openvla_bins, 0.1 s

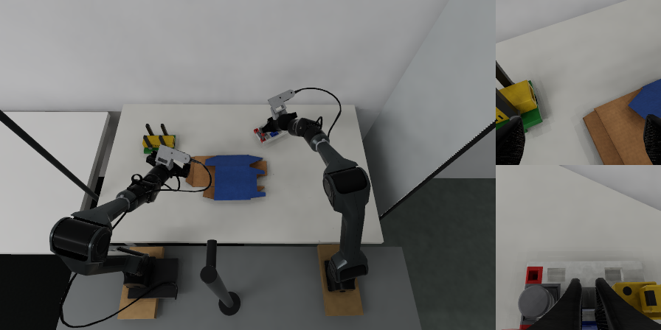R 90 -160 1133, -31 -12 94, 87 -44 23, 14. L -244 -25 1026, 22 -45 87, 93 36 -6, 89. Camera 1014, 0 -48 -88

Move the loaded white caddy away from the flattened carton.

134 129 128 128 128 129 0 130 130 127 127 128 132 246
